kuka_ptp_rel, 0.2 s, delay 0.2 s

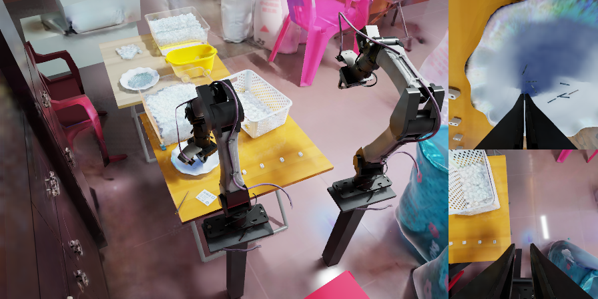R joints -12 68 72 -65 -7 -12, 274 -268 259, 48 2 -87, 3 -100 -1, 23. L joints 4 107 59 -42 0 -113, 304 251 18, 0 0 -100, 89 45 0, 1. Camera -559 448 991, 66 -21 -72, -31 -95 -1

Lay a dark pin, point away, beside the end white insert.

R: GRIP(23.1)
L: PTP_REL {A1 -0.03, A2 0.09, A3 0.11, A4 -1.52, A5 0.06, A6 -0.02}
L: GRIP(0.0)
